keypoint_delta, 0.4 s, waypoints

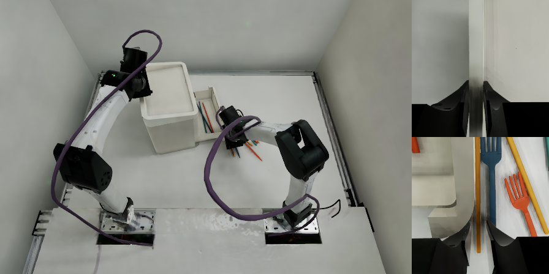R 114 933 494, -9 92 39, 97 -1 24, 16. L -239 688 591, -18 70 69, 97 0 25, 15. Camera 950, 0 87 50, 100 0 0

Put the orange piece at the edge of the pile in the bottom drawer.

R500500500516500505485500497 L501504503485504493514504500
